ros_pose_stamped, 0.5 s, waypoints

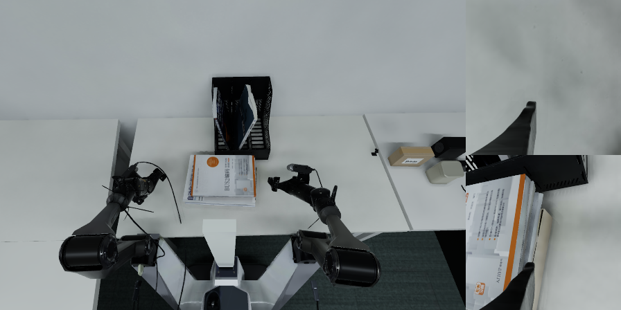R 234 -227 104, 61 36 -71, 9 -92 -39, 99. L 234 286 77, 42 -2 -91, 64 -70 31, 95. Camera -157 -16 976, 51 -2 -86, -2 -100 1
right_pose: {position: {x: 0.2340, y: -0.2269, z: 0.1042}, orientation: {x: -0.924, y: 0.023, z: -0.324, w: 0.202}}
right_gripper: {position: 0.0994}
left_pose: {position: {x: 0.2344, y: 0.2861, z: 0.0773}, orientation: {x: 0.902, y: 0.374, z: 0.195, w: 0.090}}
left_gripper: {position: 0.0955}

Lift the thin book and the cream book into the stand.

right_pose: {position: {x: 0.2448, y: -0.1871, z: 0.0892}, orientation: {x: -0.910, y: 0.053, z: -0.238, w: 0.335}}
left_pose: {position: {x: 0.2488, y: 0.2558, z: 0.0573}, orientation: {x: 0.855, y: 0.502, z: 0.034, w: 0.126}}
left_gripper: {position: 0.0901}
